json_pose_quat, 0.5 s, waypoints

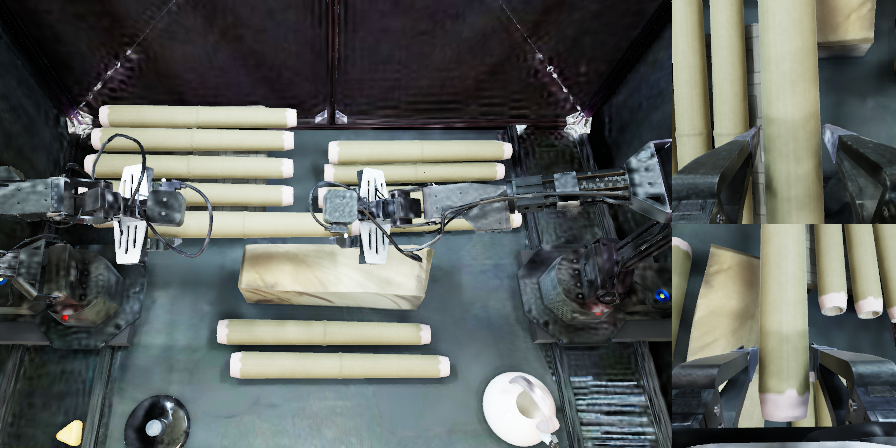R 75 0 193, 23 64 -74, 96 0 29, 42. L 71 269 203, 24 -45 -86, -96 1 -28, 48. Camera -303 17 959, 44 -2 -90, -1 -100 2
{"right": {"position": [0.075, 0.000, 0.193], "rotation": [0.138, -0.624, -0.692, -0.336], "gripper": 0.042}, "left": {"position": [0.071, 0.269, 0.203], "rotation": [0.067, 0.655, -0.707, 0.258], "gripper": 0.048}}

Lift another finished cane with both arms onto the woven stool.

{"right": {"position": [0.247, 0.089, 0.237], "rotation": [0.191, -0.626, -0.679, -0.333], "gripper": 0.029}, "left": {"position": [0.247, 0.357, 0.243], "rotation": [0.073, 0.671, -0.699, 0.236], "gripper": 0.029}}
